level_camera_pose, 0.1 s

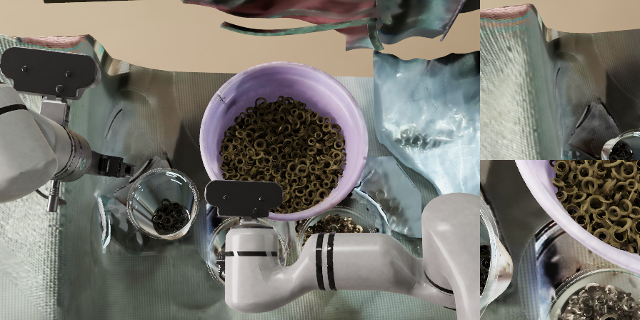R 15 1011 149, 1 99 14, 100 0 -2, 4. L -187 811 244, 3 98 21, 99 0 -13, 64. Camera 1063, 0 95 30, 100 0 0
R504753287501599514600500498004 L453703311503598521599500487064

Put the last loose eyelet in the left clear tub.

R504755287501599514600500498000 L453703311502598521599500487064
